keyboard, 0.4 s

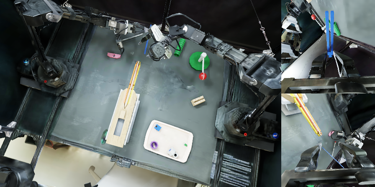R 17 758 409, -74 67 -1, -53 -57 62, 61. L 33 787 529, 96 26 -8, -15 77 62, 20. Camera 936, 0 97 25, 100 0 0

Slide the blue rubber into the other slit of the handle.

L> a4 f16 s2 k15 e2 l3 x20
